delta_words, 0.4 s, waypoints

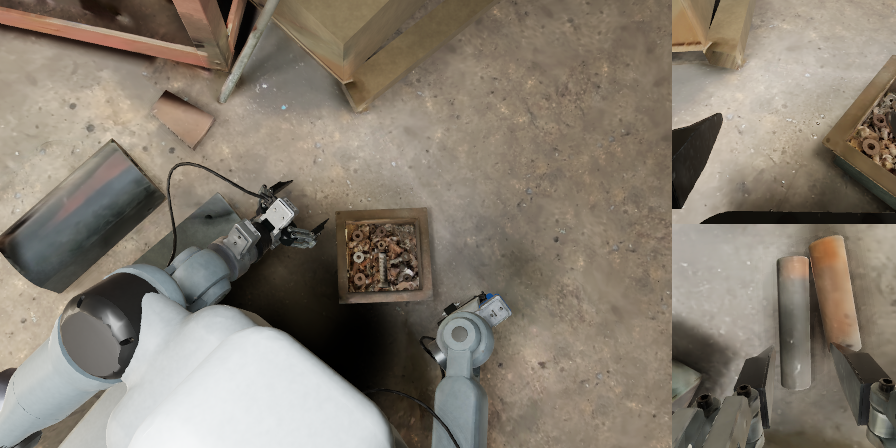R 267 1388 41, 17 98 14, 58 2 -82, 38. L -49 1230 266, 59 57 57, 68 2 -73, 101. Camera 1455, 0 98 17, 100 0 0

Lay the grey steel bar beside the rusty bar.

R down 8 away 3 tipnear 2 cw 1 tipleft 1 close 1
